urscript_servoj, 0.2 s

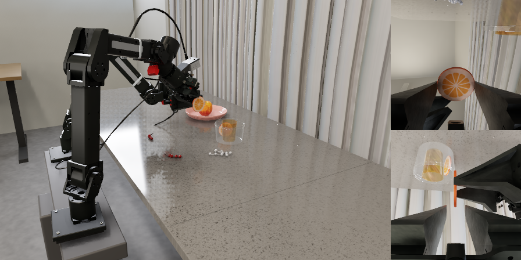R joints 37 97 87 -31 17 15, 414 5 183, 74 20 -65, -26 97 0, 25. L joints -11 114 61 53 66 -2, 429 19 143, 26 -97 -1, 97 26 -2, 54. Camera -31 -1004 457, 38 86 -34, 91 -41 0
servoj([0.6543, 1.6974, 1.5217, -0.5431, 0.3041, 0.2572]) # right
rq_move(179) # right
servoj([-0.1893, 1.9871, 1.0653, 0.9172, 1.1533, -0.0398]) # left
rq_move(90) # left

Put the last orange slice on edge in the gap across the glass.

servoj([0.6508, 1.7207, 1.5258, -0.5217, 0.3056, 0.2574]) # right
rq_move(177) # right
servoj([-0.1882, 1.9804, 1.0665, 0.9217, 1.1588, -0.0369]) # left
rq_move(214) # left
